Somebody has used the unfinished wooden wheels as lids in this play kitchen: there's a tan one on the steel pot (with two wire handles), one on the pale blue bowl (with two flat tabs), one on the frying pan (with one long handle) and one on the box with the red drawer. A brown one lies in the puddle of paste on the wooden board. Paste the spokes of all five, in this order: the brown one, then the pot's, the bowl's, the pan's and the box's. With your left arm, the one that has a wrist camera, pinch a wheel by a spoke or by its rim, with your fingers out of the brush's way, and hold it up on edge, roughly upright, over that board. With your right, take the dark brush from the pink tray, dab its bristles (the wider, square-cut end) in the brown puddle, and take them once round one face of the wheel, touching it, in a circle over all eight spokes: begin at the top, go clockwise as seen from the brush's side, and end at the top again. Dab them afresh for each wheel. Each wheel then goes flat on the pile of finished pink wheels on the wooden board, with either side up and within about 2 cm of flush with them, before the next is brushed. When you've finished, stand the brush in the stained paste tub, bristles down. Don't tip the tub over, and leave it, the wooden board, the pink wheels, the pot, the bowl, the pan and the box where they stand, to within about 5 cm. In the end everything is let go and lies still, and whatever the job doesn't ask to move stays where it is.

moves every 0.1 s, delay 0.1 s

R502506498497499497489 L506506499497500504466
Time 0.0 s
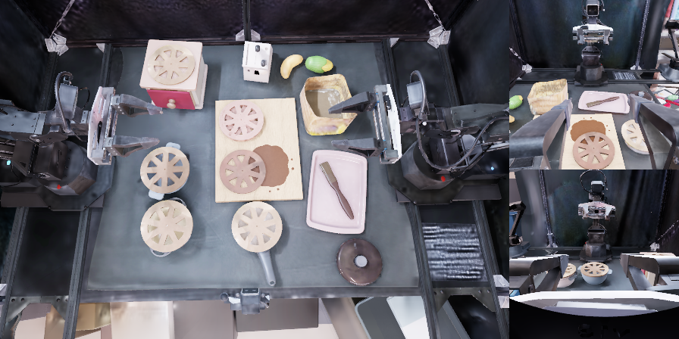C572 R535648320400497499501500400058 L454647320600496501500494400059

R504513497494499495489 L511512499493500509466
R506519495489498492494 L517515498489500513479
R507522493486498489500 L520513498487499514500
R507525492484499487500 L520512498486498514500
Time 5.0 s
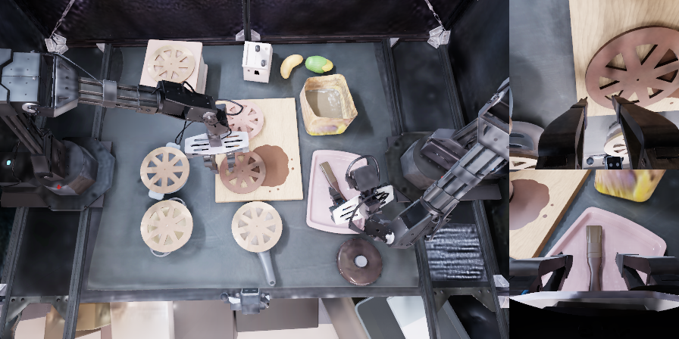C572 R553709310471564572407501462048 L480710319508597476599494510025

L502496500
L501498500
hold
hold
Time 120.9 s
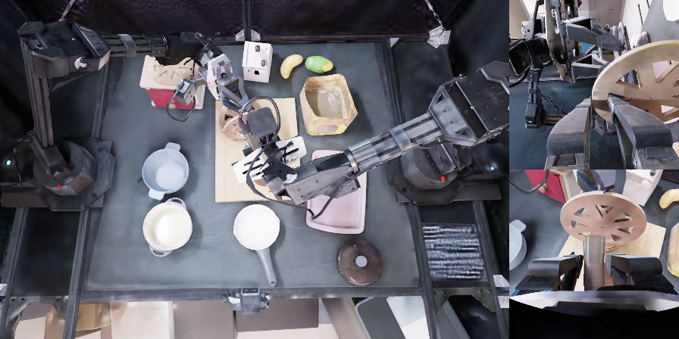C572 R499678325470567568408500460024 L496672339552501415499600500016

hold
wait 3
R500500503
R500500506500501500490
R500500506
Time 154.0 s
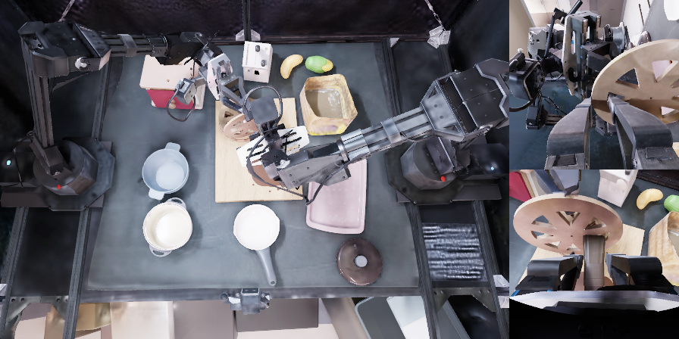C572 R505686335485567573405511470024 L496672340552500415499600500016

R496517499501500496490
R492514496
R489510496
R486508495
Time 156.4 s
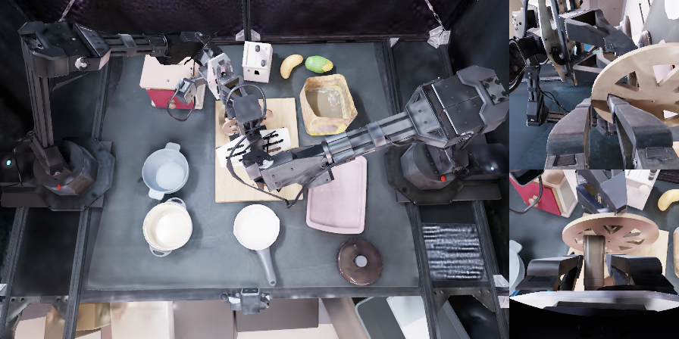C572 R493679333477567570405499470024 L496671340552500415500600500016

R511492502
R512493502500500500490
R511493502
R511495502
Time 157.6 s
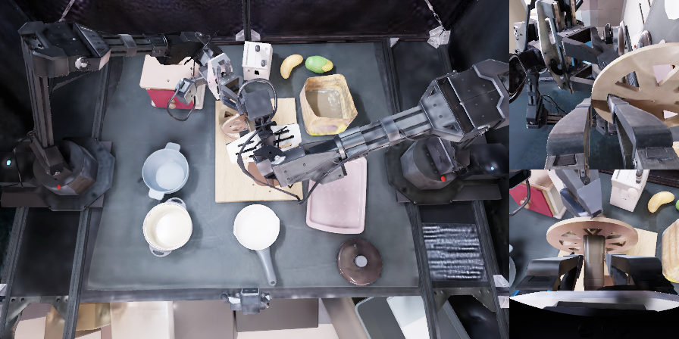C572 R499678334478567571404500470024 L496671340552500415500600500016

R501498500
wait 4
R500499496
R502499492
R514497487498500498490 L498502505506499501490
R524495483495499495490 L496503512511498502490
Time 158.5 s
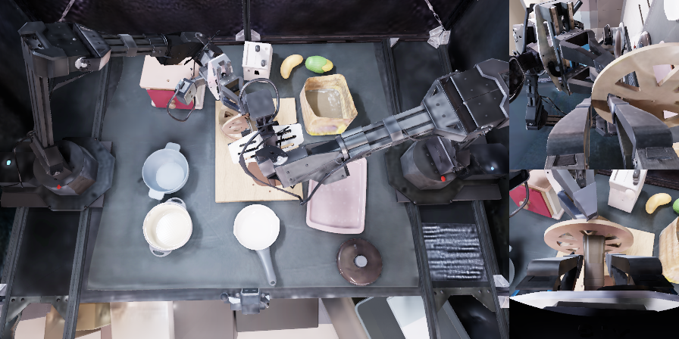C572 R501677333479567571404501471024 L496672339551502414499600502016

R532498491490501491490 L495506515516498504490
R535503500486502488490 L495506518519498505490
R533507508483503487490 L496508519521498505490
R531508512482505487490 L497508517522498505490
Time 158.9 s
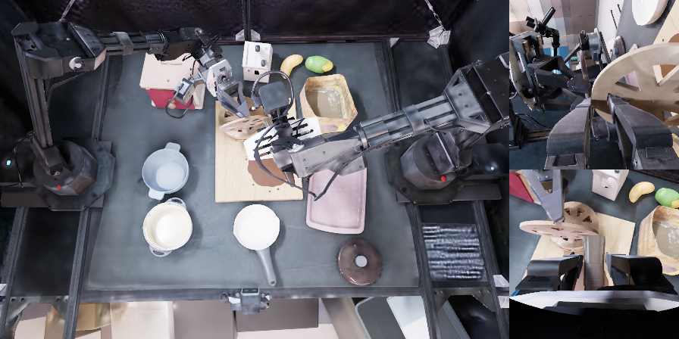C572 R512675334489578562405510471024 L494678340548523416490597521016

R528508511481505489490 L497507516523499504490
R526508508480504490490 L498506513523500503490
R524508507479504491490 L499505510523501502490
R523508507479504491490 L499505508523501502490
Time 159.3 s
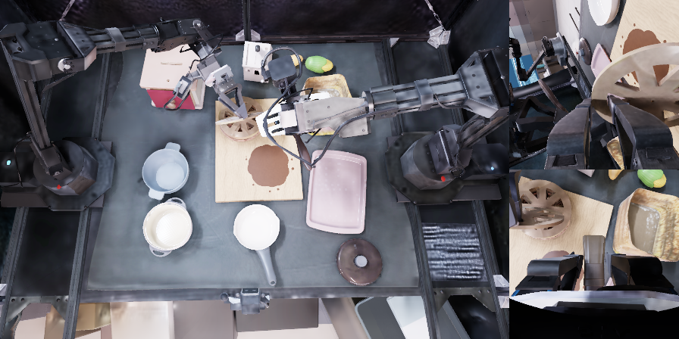C572 R522676340504590544405517473024 L493684342543548424483587546016

R522507507478505493490 L499505509523501502490
R521507506478505495490 L500505510523502501490
R519506506478505497490 L500505510523503501490
R519507506477505498490 L500504510523503500490
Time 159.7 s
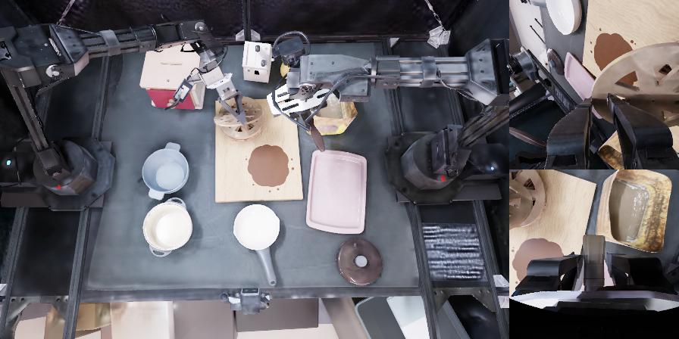C572 R530677345513597520405518474024 L492688342536569437481571568016

R519507506477505499490 L500504510523503500490
R519507507477505500490 L500505510523503499490
R519506507477506501490 L500507510523504499490
R519506507478507503490 L498509509522505500490
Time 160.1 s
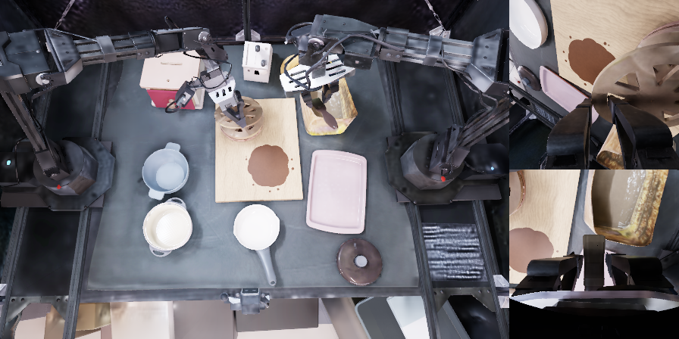C572 R538678350515599494404513475024 L492692343531584456485550585016

R519507508478509504490 L497511509522505500490
R519507509479510505490 L497512508521506500490
R519509509480511505490 L498513508521507500490
R515511507482510504490 L498513509519507500490
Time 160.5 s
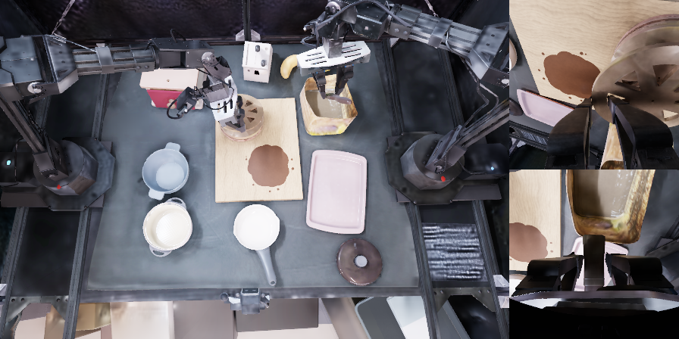C572 R547679356509595471401504484024 L491698343525594476492527596016

R509511503485508503490 L498508509514505499490
R501510498490504501490 L499509509509502499490
R496507495494501501490 L499509509505500499490
R495506494496500500490 L499509509504500499490
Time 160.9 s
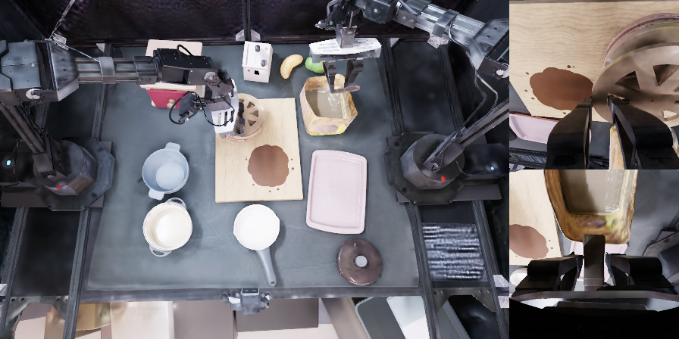C572 R550681358504592461400500491024 L491702343523596486498514599016

R494506495496500500490 L499510507
R494506495496500500490 L499511507
R494506495497499500490 L498511507502500500490
R495504496 L498511508
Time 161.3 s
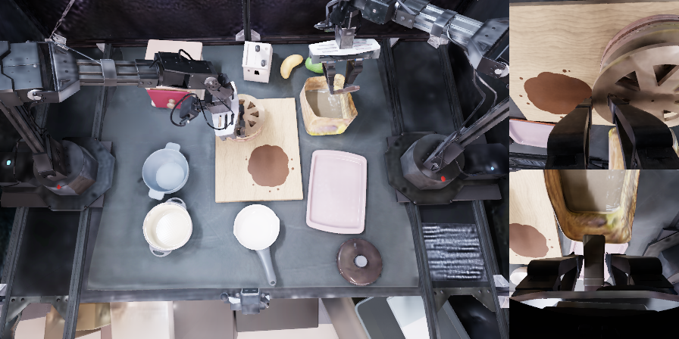C572 R550682358504591459400501491024 L491705344524596489498512599016

R497502497 L499510507502500500490
R498502498 L498508507
L498505507
L498504507
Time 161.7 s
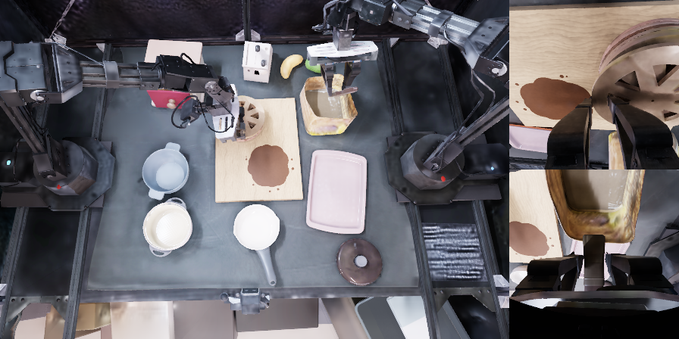C572 R549682357504591459400500490024 L491706344524597489499511599016

L498503507
L498503507
L499503507
L499502506
L499501505
L499500505
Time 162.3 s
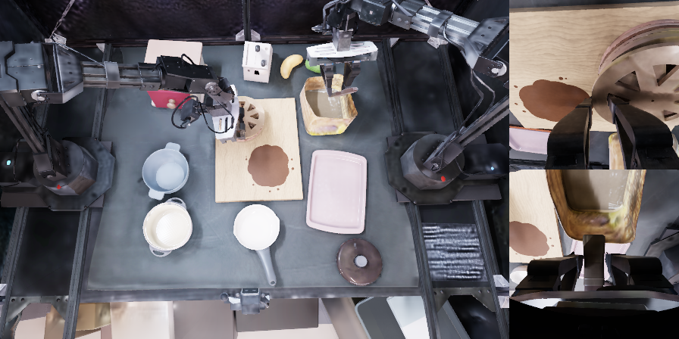C572 R549682357504591459400500490024 L491707344523597490499511599016

L499500504
L499500503
hold
hold
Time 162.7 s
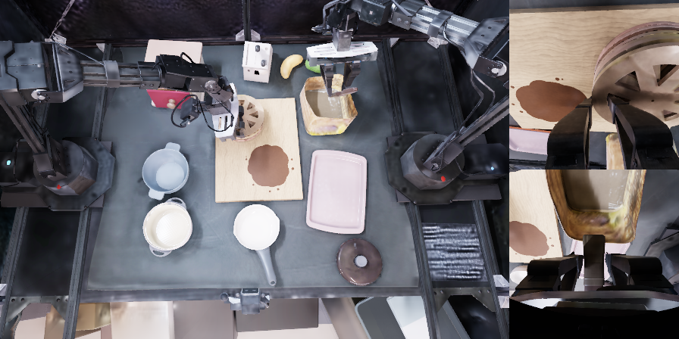C572 R549682357505591458401500490024 L491707345523597490498511599016

hold
R500508500499501500490 L500501499500500500514
R500516500498501499490 L500502498500500500510
R500528501 L500502498500500500507
R500535501 L501501498
R500540501501501502490 L501499498
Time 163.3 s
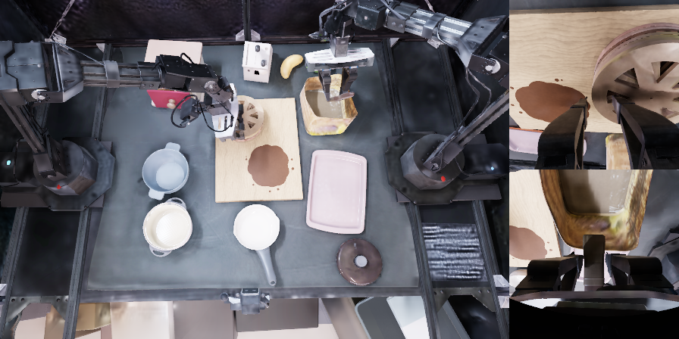C572 R549691357505590457400501490024 L491707345524597490498511599025

R500542501502500502490 L500497498
R500532502 L500496498
R500532501 L501486498501501499500
R500536500 L501475498
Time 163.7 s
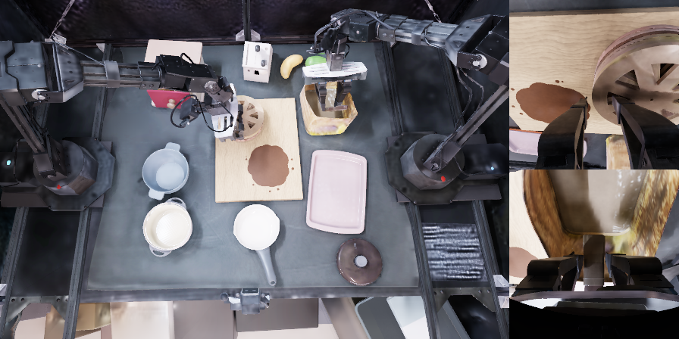C572 R549703357504591458400499490024 L490708345522597490499511599025

R501529500 L503474499501500497500
R501515500 L499465497501500496500
R500505501 L494459497500500497500
L492458496
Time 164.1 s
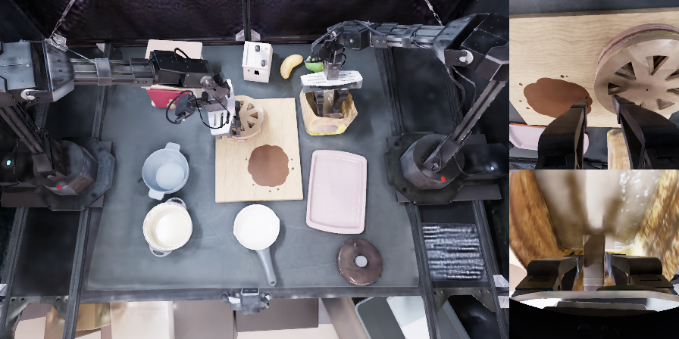C572 R549710357503591458400499491024 L487699344522597490500510599025

L489465497
L490471498
L490476499
L489483499
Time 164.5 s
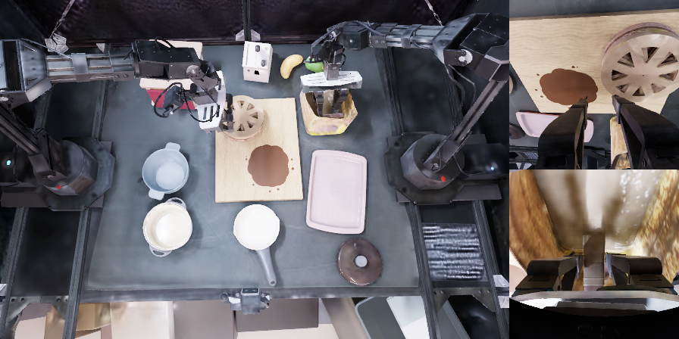C572 R549710357503591458400499491024 L484690343523597490500510599025

L491485499
L492488499
L493489500500498500500
L494490500
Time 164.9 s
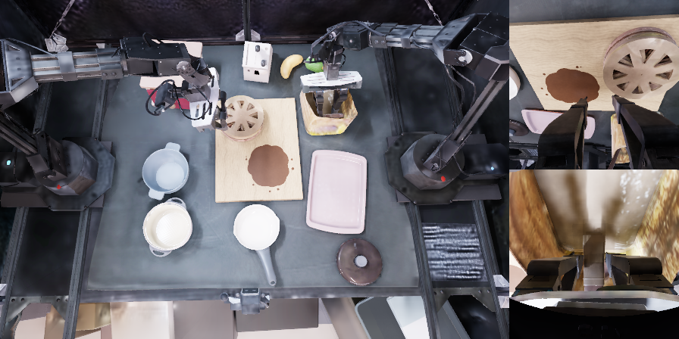C572 R549710357503591458400499491024 L481687342523597490500510599025

L494490500
L494491499
L496492500
L498494501
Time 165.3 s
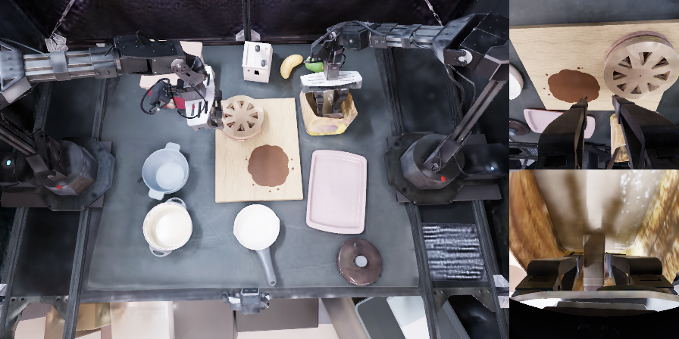C572 R549710357503591458400499491024 L479685342523597490500510599025

L499496501
L500496500
L500496500
L500496500
L500497500
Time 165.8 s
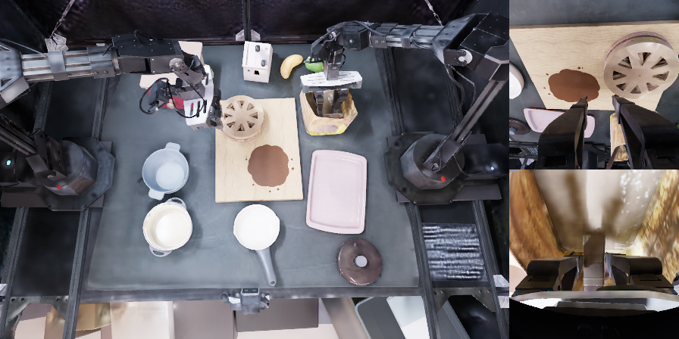C572 R549710357503591458400499491024 L479685342523597490499510599025

L500498501
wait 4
R500502499
R500504499499500499490
R500505500
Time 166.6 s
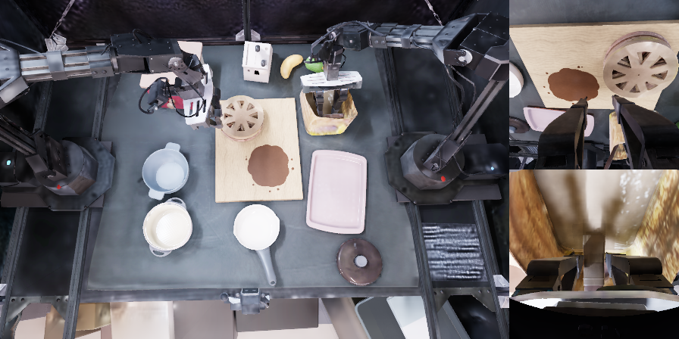C572 R549711357504591458400500491024 L478684342523597490499510599025

R500506500
R499506501
R499506500
R500506500
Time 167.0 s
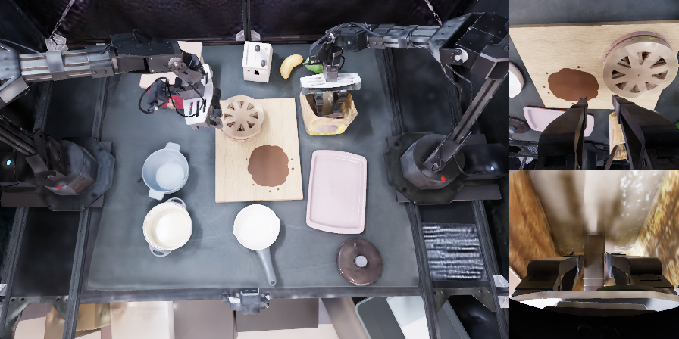C572 R549713357504591458400500491024 L478684342523597490499510599025

R500505500
R500505500
R499504499
R500504499
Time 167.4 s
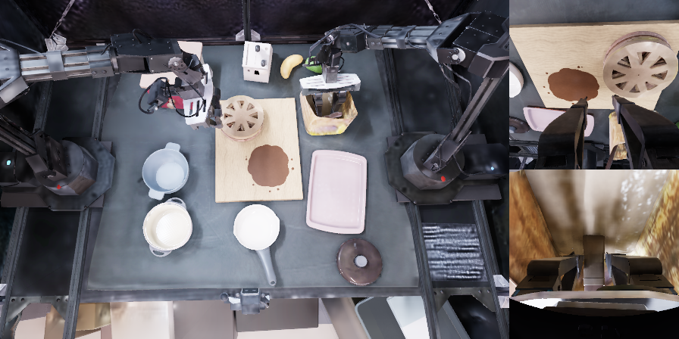C572 R549714357504591458400500490024 L478684342523597490499510599025

R500504499
R500506499
R500500500
R500500500
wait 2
R500501499500500500514
R500501499500500500511
R500501499500500500509
